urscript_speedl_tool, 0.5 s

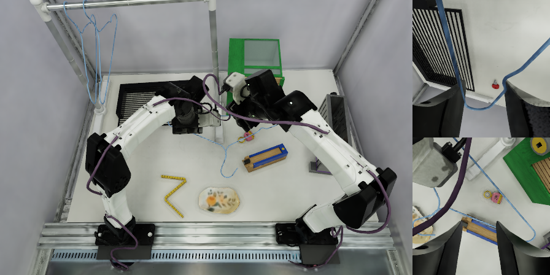R 86 704 477, -42 73 53, 67 -14 73, 42. L -127 802 520, 2 95 31, 2 31 -95, 51. Camera 980, -4 87 50, 100 4 0

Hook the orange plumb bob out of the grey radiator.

speedl(in_tool([0.063, -0.072, -0.086, 0.31, 0.11, -0.61]), a=5) # right
rq_move(109) # right
speedl(in_tool([0.035, -0.030, -0.043, 0.61, 0.19, 0.24]), a=5) # left
rq_move(224) # left
